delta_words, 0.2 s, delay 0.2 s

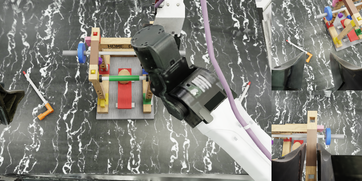R 55 506 300, -2 48 88, 100 2 1, 20. L -260 477 174, 32 45 83, 94 -7 -33, 45. Camera 803, 2 94 34, 100 -2 0

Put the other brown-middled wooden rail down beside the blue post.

R left 3 down 4 away 3 tipaway 0 close 13 L right 0 tipaway 0 open 1
